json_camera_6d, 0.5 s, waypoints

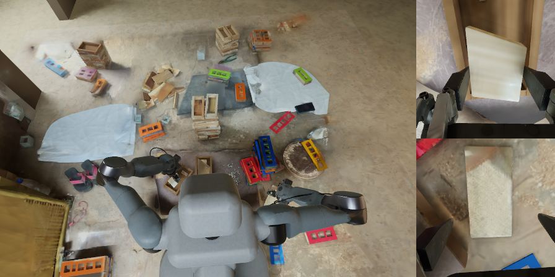R 451 393 1475, 10 34 93, 88 41 -25, 101. L -229 282 1525, 3 50 87, 79 52 -32, 61. Camera 1587, -2 -49 -87
{"right": {"position": [0.451, 0.393, 1.475], "rotation": [0.471, -0.843, 0.258, 0.876, 0.414, -0.246], "gripper": 0.101}, "left": {"position": [-0.229, 0.282, 1.525], "rotation": [0.608, -0.697, 0.380, 0.794, 0.518, -0.319], "gripper": 0.061}}

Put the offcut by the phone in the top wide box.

{"right": {"position": [0.451, 0.392, 1.475], "rotation": [0.471, -0.844, 0.258, 0.877, 0.414, -0.245], "gripper": 0.101}, "left": {"position": [-0.214, 0.271, 1.541], "rotation": [0.552, -0.733, 0.399, 0.834, 0.473, -0.284], "gripper": 0.019}}
